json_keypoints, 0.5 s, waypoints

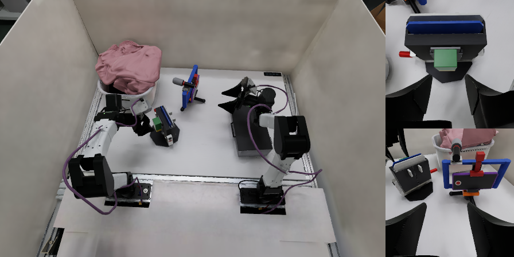R 402 -110 207, 24 97 6, 97 -24 -2, 70. L 276 225 155, 40 -74 -54, -87 -49 2, 58. Camera -200 26 988, 49 0 -87, 4 -100 2
{"right": {"points": [373.0, -226.5, 200.4, 358.7, -99.3, 208.2, 445.9, -121.3, 206.5]}, "left": {"points": [228.3, 313.4, 220.1, 242.4, 205.8, 155.6, 310.5, 244.0, 154.1]}}

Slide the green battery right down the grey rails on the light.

{"right": {"points": [373.0, -226.4, 200.4, 358.4, -99.3, 208.2, 445.9, -121.2, 206.5]}, "left": {"points": [241.1, 296.6, 207.9, 257.5, 190.7, 141.1, 325.3, 230.2, 141.3]}}
